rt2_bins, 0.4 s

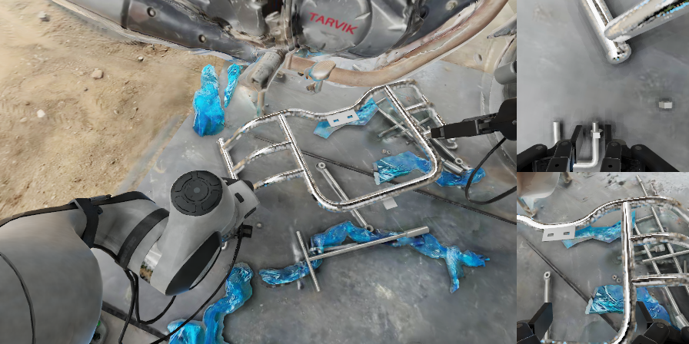R 484 -391 220, 39 38 -84, 45 -88 -18, 89. L 249 70 15, 11 1 -99, -1 -100 -1, 28. Camera 76 -34 697, 47 6 -88, 13 -99 0

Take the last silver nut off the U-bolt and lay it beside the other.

0 128 128 128 128 128 128 1 128 128 128 129 129 129 192
